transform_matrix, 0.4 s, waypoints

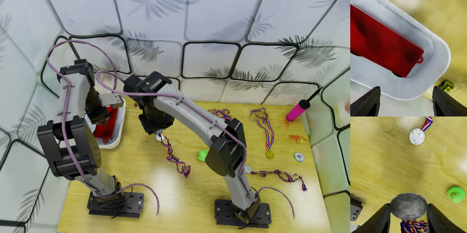R 232 94 188, -1 -2 -100, 52 -85 1, 35. L 278 319 159, -1 0 -100, -82 -57 1, 52. Camera -96 20 879, 49 2 -87, 7 -100 2
right matrix: 0.852 0.523 -0.011 0.232 0.523 -0.852 -0.021 0.094 -0.020 0.012 -1.000 0.188; gripper: 0.035
left matrix: 0.570 -0.822 -0.010 0.278 -0.822 -0.570 -0.004 0.319 -0.002 0.010 -1.000 0.159; gripper: 0.052

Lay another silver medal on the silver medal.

right matrix: 0.976 -0.220 -0.011 0.252 -0.220 -0.976 -0.005 0.100 -0.009 0.007 -1.000 0.184; gripper: 0.030
left matrix: 0.569 -0.822 -0.012 0.278 -0.822 -0.569 -0.005 0.319 -0.003 0.012 -1.000 0.159; gripper: 0.053
